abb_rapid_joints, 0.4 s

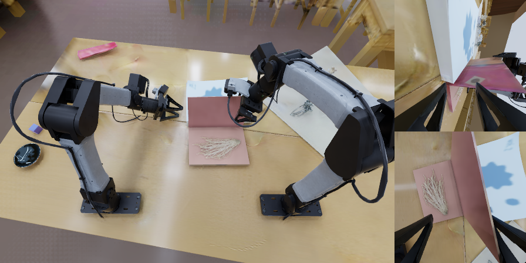R joints 19 97 81 -63 -21 -57, 307 -136 156, 4 40 -91, 98 -19 -4, 97. L joints -9 115 60 -11 65 -27, 349 95 71, 1 -92 -38, 3 -38 92, 53. Camera -79 3 730, 46 1 -89, 1 -100 -1
T_ROB_R: MoveAbsJ [19.5,96.9,80.6,-62.8,-21.4,-56.7], vmax, fine, tool0;
T_ROB_R: g_MoveTo 97.3;
T_ROB_L: MoveAbsJ [-9.4,115.3,60.0,-10.8,65.2,-26.9], vmax, fine, tool0;
T_ROB_L: g_MoveTo 53.5;

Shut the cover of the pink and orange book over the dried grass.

T_ROB_R: MoveAbsJ [25.7,83.9,67.5,-60.2,-18.1,-50.3], vmax, fine, tool0;
T_ROB_R: g_MoveTo 98.2;
T_ROB_L: g_MoveTo 54.1;
